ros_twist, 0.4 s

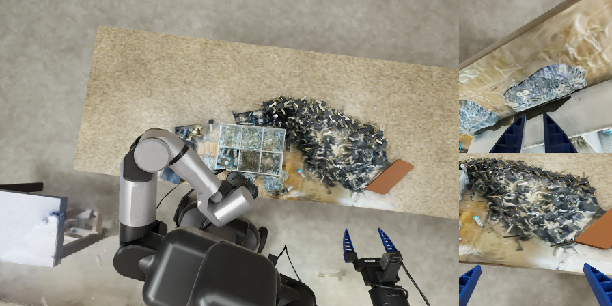R 240 -412 172, 76 31 -57, 37 -93 -2, 102. L 273 -5 48, 32 -10 -94, 28 96 0, 17. Camera 271 57 1034, 7 3 -100, 35 -94 0

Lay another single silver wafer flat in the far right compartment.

right_twist: {linear: {x: 0.000, y: 0.000, z: 0.000}, angular: {x: 0.00, y: 0.00, z: 0.00}}
right_gripper: {position: 0.102}
left_twist: {linear: {x: 0.015, y: -0.003, z: -0.061}, angular: {x: 0.01, y: -0.02, z: 0.02}}
left_gripper: {position: 0.018}
